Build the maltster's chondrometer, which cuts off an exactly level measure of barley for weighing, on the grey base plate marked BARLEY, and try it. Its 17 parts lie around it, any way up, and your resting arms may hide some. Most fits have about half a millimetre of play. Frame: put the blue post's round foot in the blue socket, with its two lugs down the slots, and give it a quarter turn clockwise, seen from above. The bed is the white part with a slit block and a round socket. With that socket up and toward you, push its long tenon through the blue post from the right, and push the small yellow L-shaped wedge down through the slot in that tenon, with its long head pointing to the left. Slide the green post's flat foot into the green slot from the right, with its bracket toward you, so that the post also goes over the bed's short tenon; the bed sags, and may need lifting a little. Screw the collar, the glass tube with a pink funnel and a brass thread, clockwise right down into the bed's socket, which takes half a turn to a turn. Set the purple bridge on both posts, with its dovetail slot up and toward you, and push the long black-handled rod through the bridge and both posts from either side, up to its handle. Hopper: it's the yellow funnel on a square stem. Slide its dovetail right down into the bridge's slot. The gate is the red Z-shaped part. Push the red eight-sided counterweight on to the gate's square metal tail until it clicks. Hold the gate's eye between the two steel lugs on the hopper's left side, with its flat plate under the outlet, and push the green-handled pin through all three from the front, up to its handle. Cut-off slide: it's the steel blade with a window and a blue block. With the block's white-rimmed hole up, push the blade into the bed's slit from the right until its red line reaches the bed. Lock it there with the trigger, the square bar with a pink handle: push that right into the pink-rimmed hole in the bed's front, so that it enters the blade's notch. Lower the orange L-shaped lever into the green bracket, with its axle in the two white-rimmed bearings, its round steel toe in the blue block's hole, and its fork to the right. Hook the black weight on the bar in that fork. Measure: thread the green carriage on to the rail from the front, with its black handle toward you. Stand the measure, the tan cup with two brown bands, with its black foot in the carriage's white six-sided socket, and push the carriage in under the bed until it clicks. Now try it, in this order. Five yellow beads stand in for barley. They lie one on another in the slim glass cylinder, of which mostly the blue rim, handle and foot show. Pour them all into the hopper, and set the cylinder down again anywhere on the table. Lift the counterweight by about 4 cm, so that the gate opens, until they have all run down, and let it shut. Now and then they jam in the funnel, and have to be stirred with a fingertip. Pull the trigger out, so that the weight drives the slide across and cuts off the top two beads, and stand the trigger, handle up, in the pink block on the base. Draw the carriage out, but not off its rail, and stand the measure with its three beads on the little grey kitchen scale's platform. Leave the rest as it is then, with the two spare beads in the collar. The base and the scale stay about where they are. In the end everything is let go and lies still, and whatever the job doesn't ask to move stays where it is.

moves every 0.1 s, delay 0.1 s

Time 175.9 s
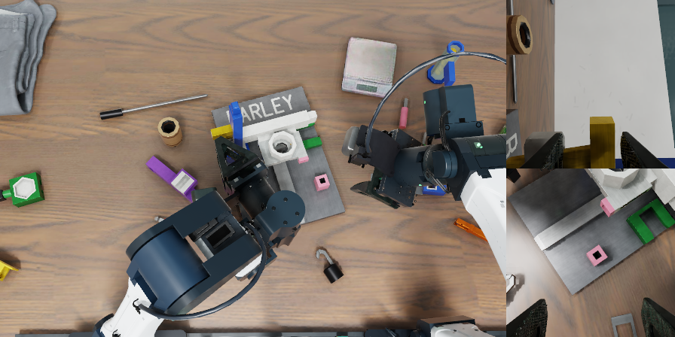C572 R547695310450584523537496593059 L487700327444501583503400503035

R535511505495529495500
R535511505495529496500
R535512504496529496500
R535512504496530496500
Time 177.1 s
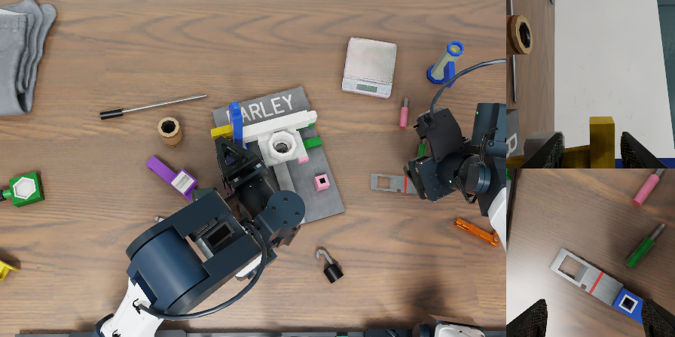C572 R576703318485588544594498535059 L487700327444501583503400503035

R537516501498531498500
R537518500498531499500
R538517500498531499500
R538517500498531499500
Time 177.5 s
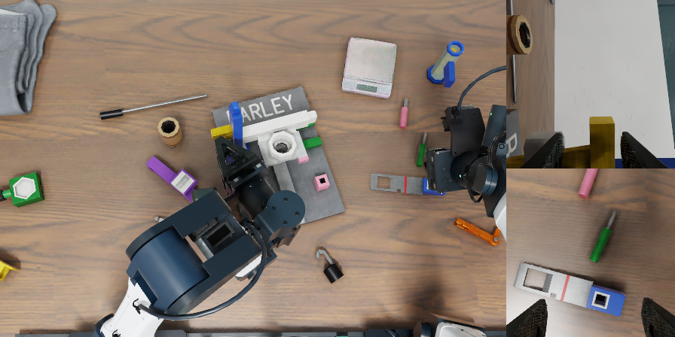C572 R586706320498588547600498507059 L487700327444501583503400503035

R538517500499531499500
R538517499500531499500
R538517498500531499500
R538516498501531499500
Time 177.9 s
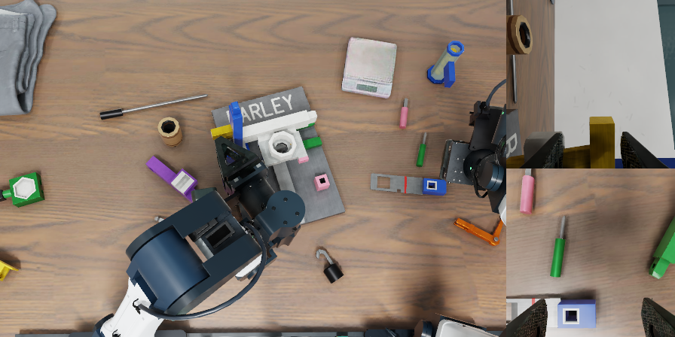C572 R596709323511587548598499479059 L487700327444501583503400503035

R538516497501530499500
R528513495500523498500
R525513494500521498500
R524511496501519498500
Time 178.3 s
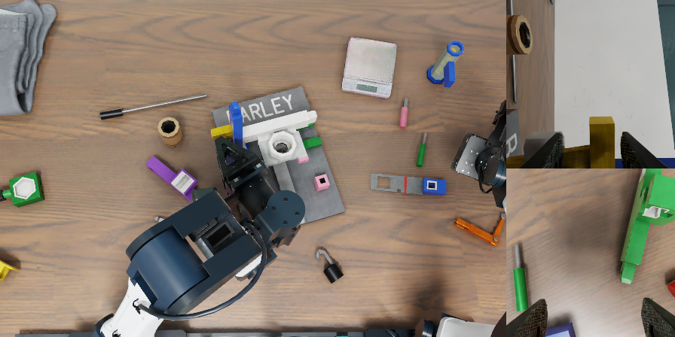C572 R604712325522586547591500458059 L487700327444501583503400503035

R524512495501518498500
R521513495500516499500
R517512495500513498500
R515512496499511498500
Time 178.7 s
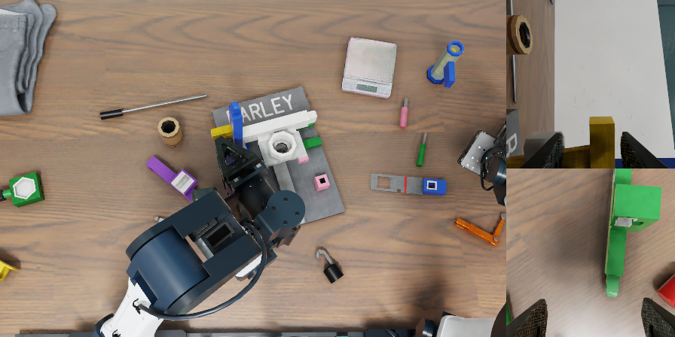C572 R609715326528585545584501446059 L487700327444501583503400503035

R513509495499509498500
R512510495499507498500
R512509498499506498500
R511511498499505498500
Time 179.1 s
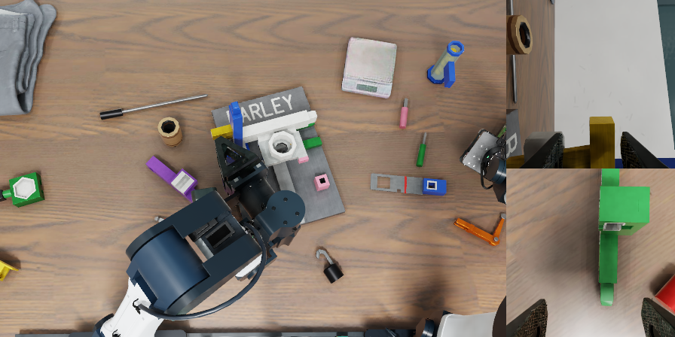C572 R611717327529585545582502443059 L487700327444501583503400503035

R509509497499505498500
R508505496499505497500
R507504495499504497500
R507504495499504497500
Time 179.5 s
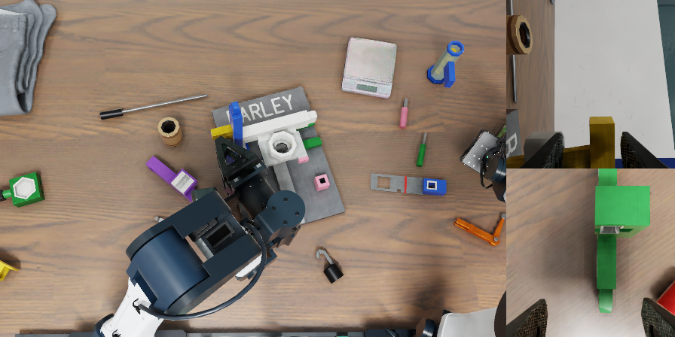C572 R612718327530585544581502442059 L487700327444501583503400503035

R506504495499504498500
R506505494498504498500
R505504494498503498500
R504503496
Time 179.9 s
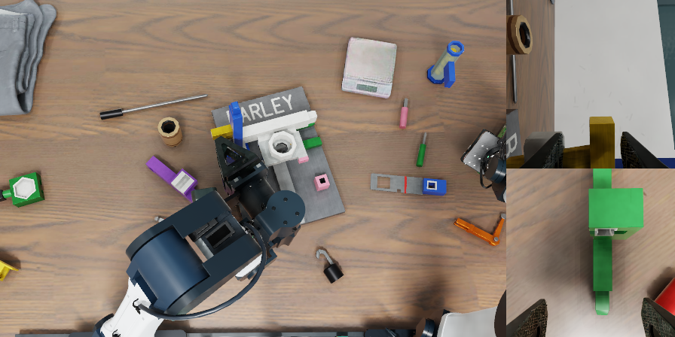C572 R613719327532585543580500440059 L487700327444501583503400503035

R503501498
hold
hold
hold
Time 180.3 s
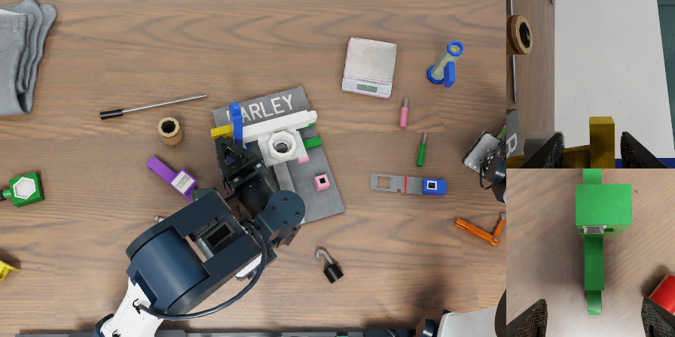C572 R614719326533584542579499439059 L487700327444501583503400503035

hold
R502508504
R505516508
R506521508
R505519507
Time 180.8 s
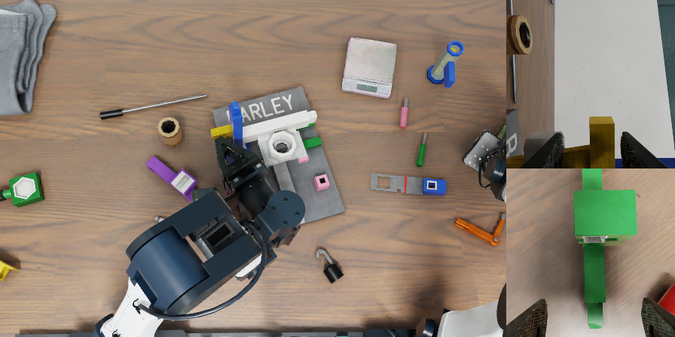C572 R615724328534584542579499438059 L487700327444501583503400503035

R504511506
R503507507
R503505508
R503505509
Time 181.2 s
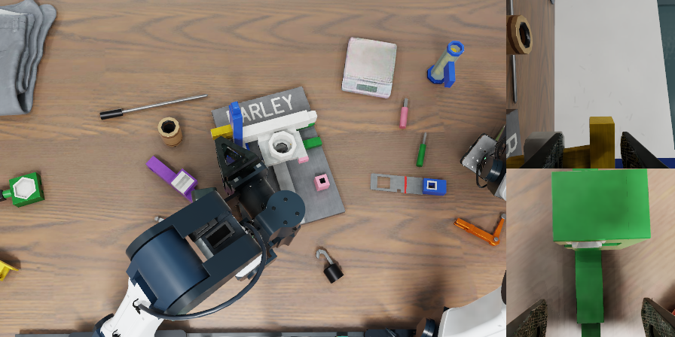C572 R617728329534585541578499437059 L487700327444501583503400503035

R502502508
R502500509502497500500
R503499511502497499500
R502500510502497500500
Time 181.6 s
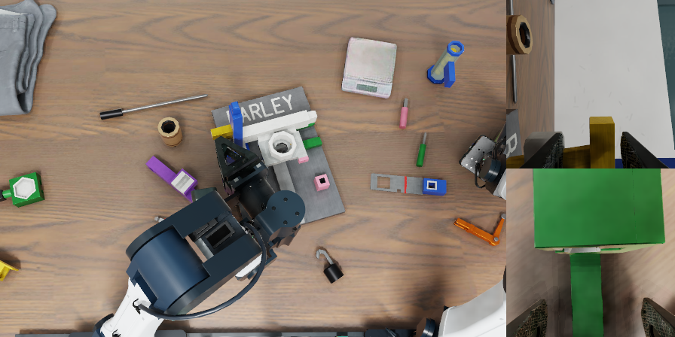C572 R618730329534585540578499437059 L487700327444501583503400503035

R501501510501497500500
R502499511502497500500
R502497511502497500500
R501496510502497500500
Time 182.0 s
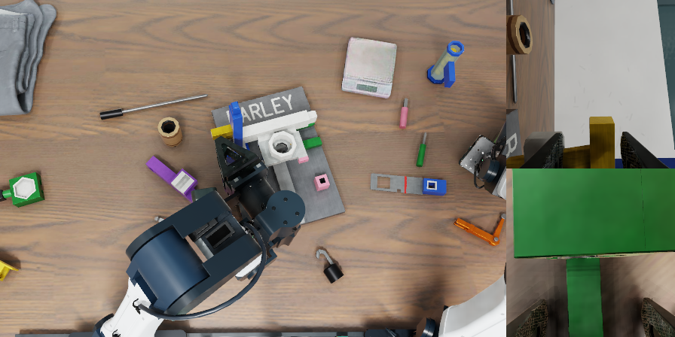C572 R618732329534585540577499437059 L487700327444501583503400503035

R501496510501497500500
R500496510501497500500
R501496510501497500500
R500496509501497500500
R500496507501497500500
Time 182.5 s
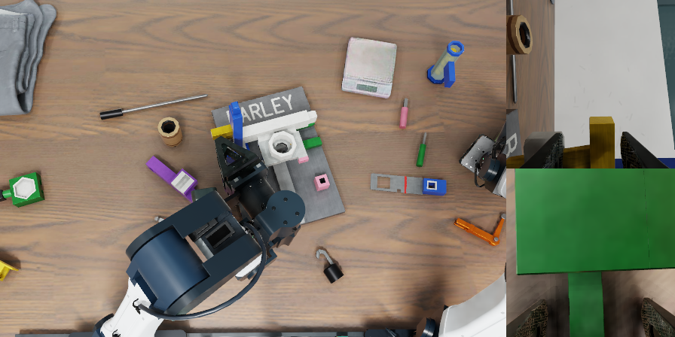C572 R618732330534585541578499437058 L487700327444501583503400503035

R499496505
R500496504
R500497503
R500498501
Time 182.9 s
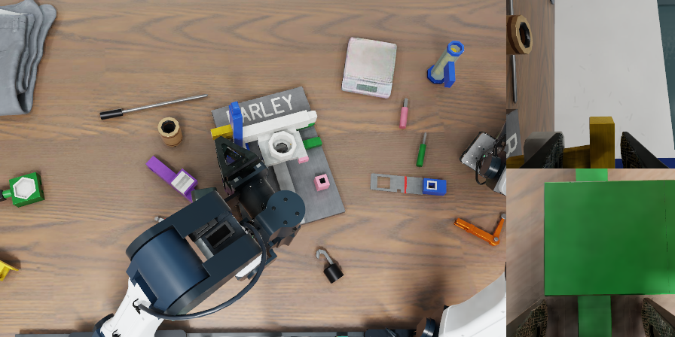C572 R618731332533585542579500439058 L487700327444501583503400503035

hold
hold
hold
R500499500500500500460
R500499500500500500460
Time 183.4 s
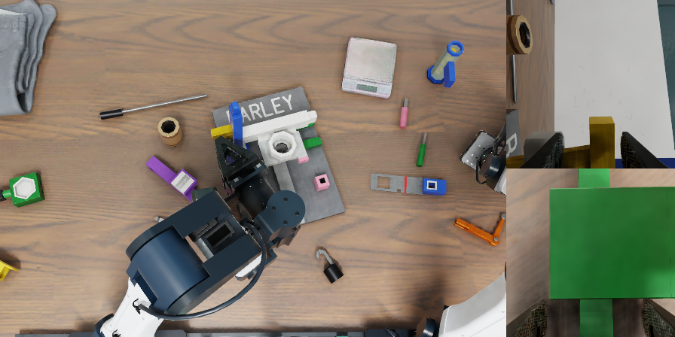C572 R618731332533585542579499439037 L487700327444501583503400503035

R500499500500500500464
R500498501501500499481
R500499501501500499485
R500499501501500500485
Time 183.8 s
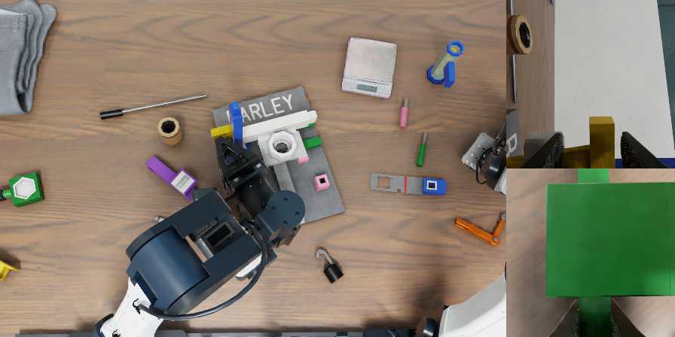C572 R618731331533585542579499439016 L487700327444501583503400503035

R500499500500500500485
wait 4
R498485500501501501490
R496471499501502503490
R490461498502504508490
R487457500505506511490
R481455503509509515490
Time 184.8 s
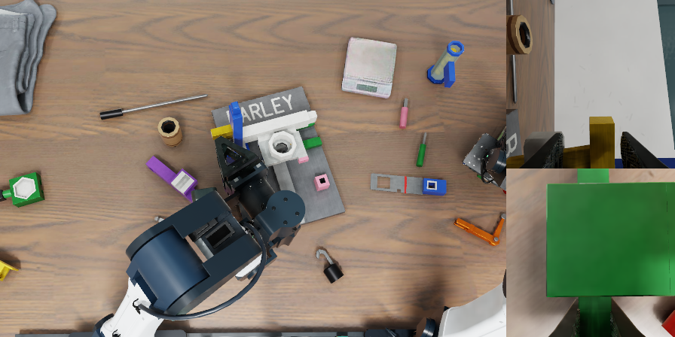C572 R614726327526590535578501438016 L487700327444501583503400503035

R476454504510510518490
R472453501510512520490
R470454498509513521490
R469453496509514522490
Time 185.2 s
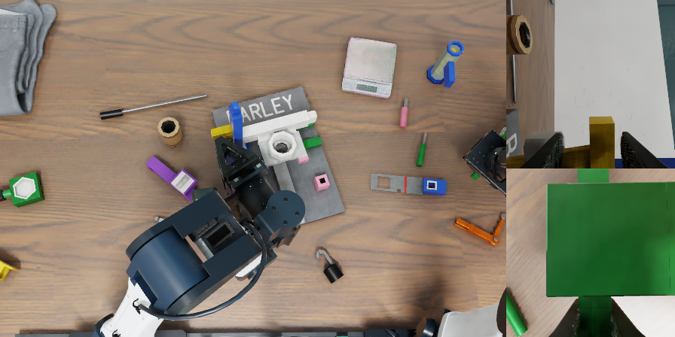C572 R604714321508594533567519429016 L487700327444501583503400503035

R467453495508515522490
R466454494508515522490
R465455493507515522490
R463456492505514523490
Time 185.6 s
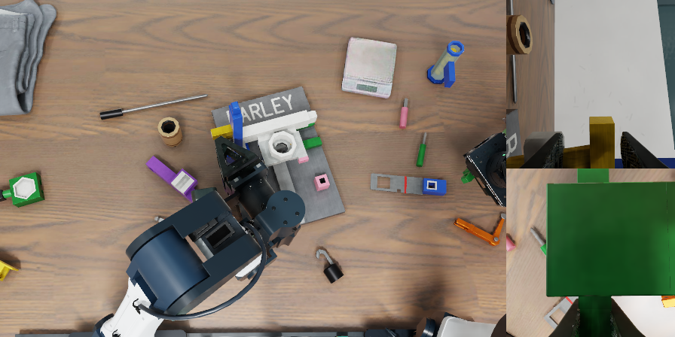C572 R595704315494594533552531420016 L487700327444501583503400503035

R463457492504514523490
R463459492504514523490
R463461491503514522490
R463463490502514523490
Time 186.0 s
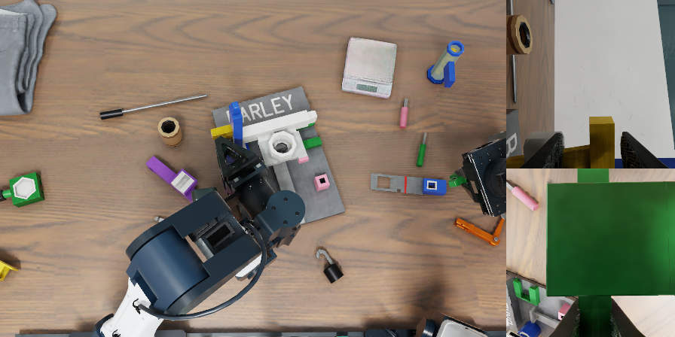C572 R583693308475591532529539413016 L487700327444501583503400503035

R464464490501514523490
R465467490500514523490
R466469490500514524490
R466472490499513524490
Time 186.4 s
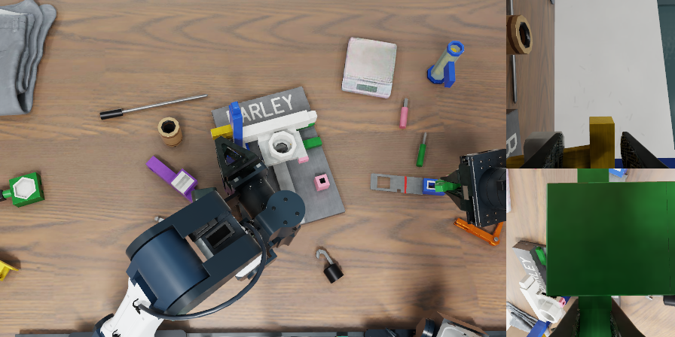C572 R575686304463587533510540409016 L487700327444501583503400503035

R466474489498513525490
R467479488496512525490
R467483487494512526490
R468489486492512526490
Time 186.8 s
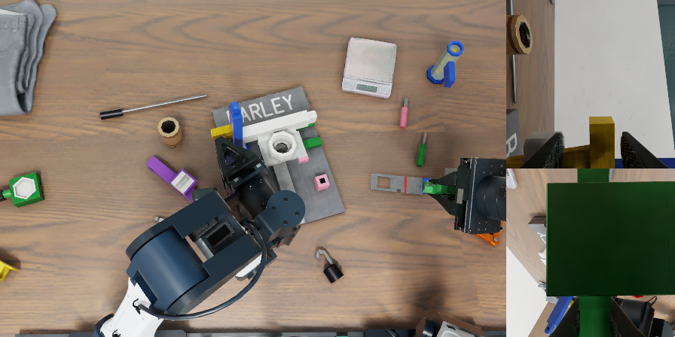C572 R567679301450578538489538408016 L487700327444501583503400503035

R468494484491512527490
R470498484490512528490
R472499485489511528490
R474501487489511528490
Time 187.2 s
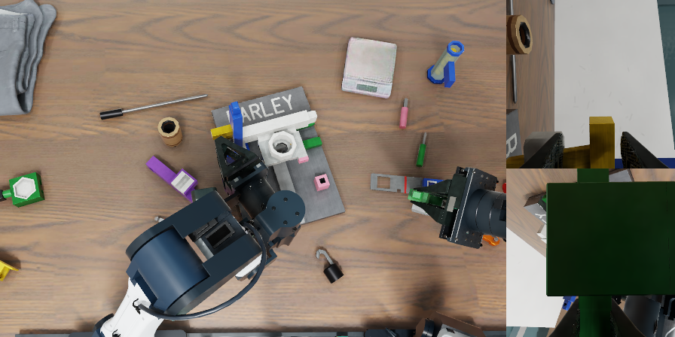C572 R560679296438569538470525408016 L487700327444501583503400503035

R476502489490511528490
R478505490491510527490
R480506490491509525490
R484509492492507521490
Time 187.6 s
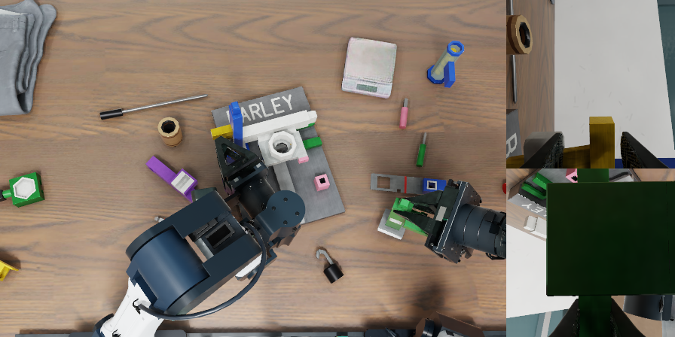C572 R555682293428557540457509410016 L487700327444501583503400503035

R488509494494505517490
R491506496496503513490
R493506496497502510490
R494506497498501508490
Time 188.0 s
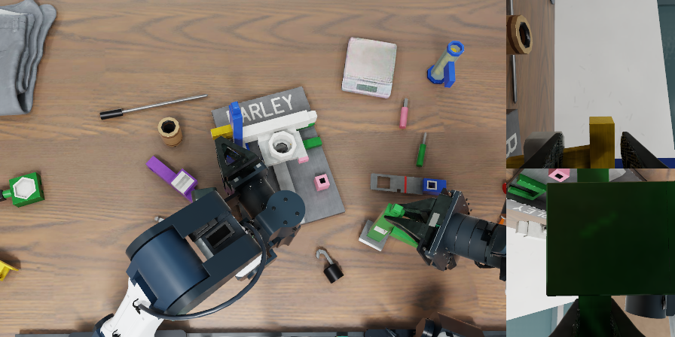C572 R553685292426553541453502412016 L487700327444501583503400503035

R495507497498500507490
R495505497499500507490
R495504498499500507490
R495505498499500507490
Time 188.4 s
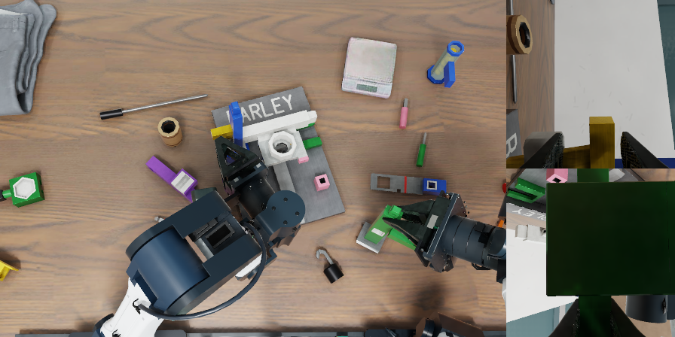C572 R553687292425553541453502412016 L487700327444501583503400503035

R495505498499500506490
R495506497498500506490
R495504497498500506490
R495503497498500506490
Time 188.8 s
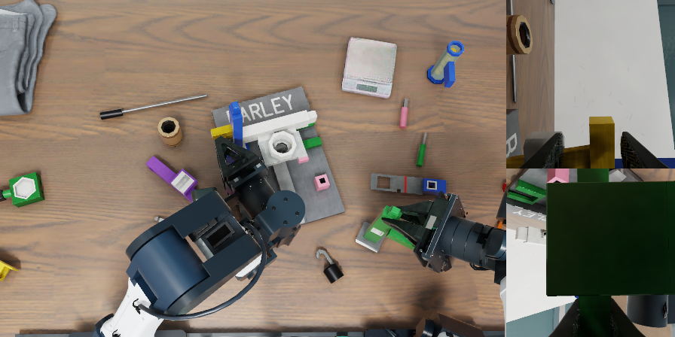C572 R553688292425553541453502412016 L487700327444501583503400503035

R495501497498500506490
R495501497498500506490
R495501497498500506490
R495501497498500506490
R496500498499500505490
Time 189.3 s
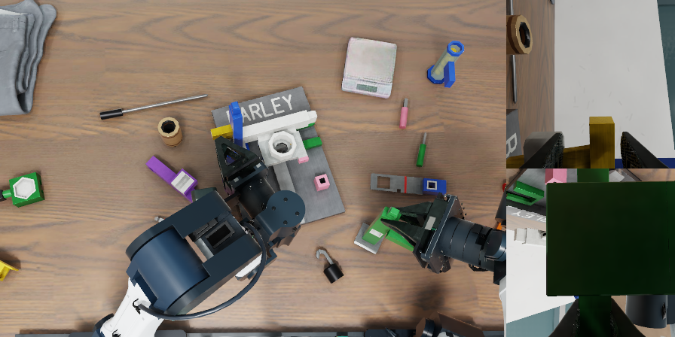C572 R553688292424551540453500412016 L487700327444501583503400503035

R497500499499500504490
hold
hold
hold
